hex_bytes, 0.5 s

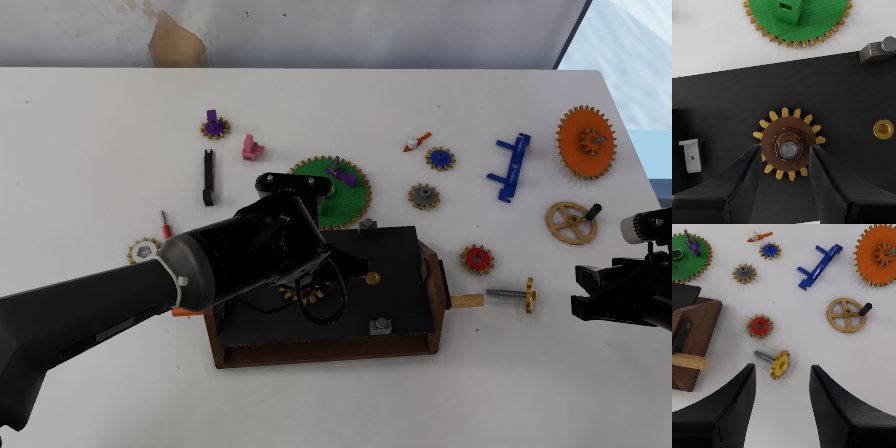R 313 486 239, -15 75 65, 98 0 22, 39. L -34 559 275, 1 94 33, 100 2 -8, 36. Camera 683, 2 85 52, 100 -2 0

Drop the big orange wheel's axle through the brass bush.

80080080080080080099080C8087FB800800800A2B
